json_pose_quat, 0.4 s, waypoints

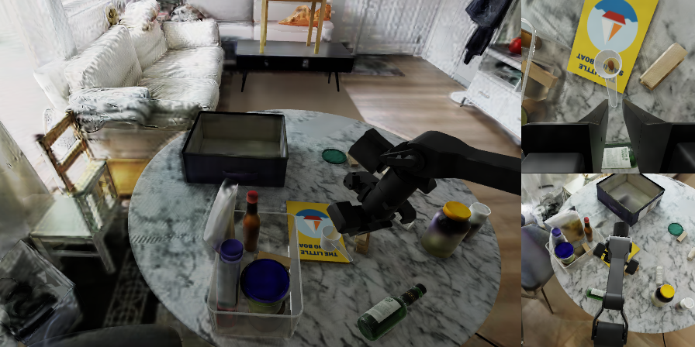R 478 15 114, 23 8 -97, -33 -93 -15, 16. Camera 289 462 608, 59 -51 -62, -63 -77 4
{"arm": {"position": [0.478, 0.015, 0.114], "rotation": [0.059, -0.977, 0.176, -0.110], "gripper": 0.016}}

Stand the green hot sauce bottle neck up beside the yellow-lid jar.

{"arm": {"position": [0.390, 0.025, 0.109], "rotation": [0.135, -0.853, 0.505, 0.005], "gripper": 0.018}}
